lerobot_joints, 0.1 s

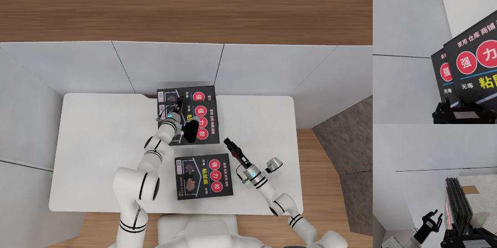R joints 3 92 -135 -88 32 -31 93, 404 -108 250, 79 61 -1, -1 0 -100, 26. L joints -122 -77 48 -84 -157 -14 247, 569 74 288, 72 -23 -66, -63 19 -75, 24. Camera 184 62 1372, 26 0 -97, -2 -100 0
{"right_j1.pos": 2.8, "right_j2.pos": 92.0, "right_j3.pos": -135.5, "right_j4.pos": -87.9, "right_j5.pos": 31.5, "right_j6.pos": -30.7, "right_j7.pos": 93.0, "right_grip.pos": 41, "left_j1.pos": -122.2, "left_j2.pos": -77.3, "left_j3.pos": 47.6, "left_j4.pos": -83.8, "left_j5.pos": -156.7, "left_j6.pos": -13.9, "left_j7.pos": 247.0, "left_grip.pos": 39}

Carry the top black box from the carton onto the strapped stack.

{"right_j1.pos": 2.9, "right_j2.pos": 92.2, "right_j3.pos": -135.3, "right_j4.pos": -88.0, "right_j5.pos": 31.5, "right_j6.pos": -30.4, "right_j7.pos": 92.8, "right_grip.pos": 42, "left_j1.pos": -116.5, "left_j2.pos": -69.0, "left_j3.pos": 50.8, "left_j4.pos": -102.0, "left_j5.pos": -149.5, "left_j6.pos": -38.7, "left_j7.pos": 253.2, "left_grip.pos": 42}
